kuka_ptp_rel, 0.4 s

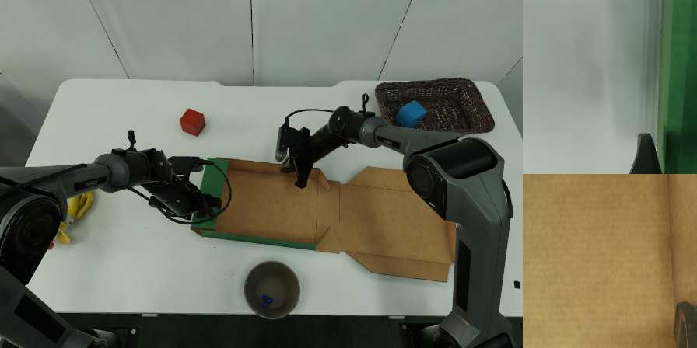R joints 21 130 -86 39 42 -90, 408 -53 42, 5 50 -86, 99 -14 -2, 2. L joints -19 106 -50 -24 36 10, 276 157 63, -1 -25 -97, -16 -95 25, 50. Camera -1 17 750, 49 -1 -87, -2 -100 0

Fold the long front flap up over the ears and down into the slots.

R: PTP_REL {A1 0.04, A2 0.02, A3 -0.03, A4 -0.01, A5 -0.01, A6 0.05}
R: GRIP(0.0)
L: PTP_REL {A1 -8.84, A2 3.36, A3 -3.24, A4 20.13, A5 -0.42, A6 -25.37}
L: GRIP(29.4)
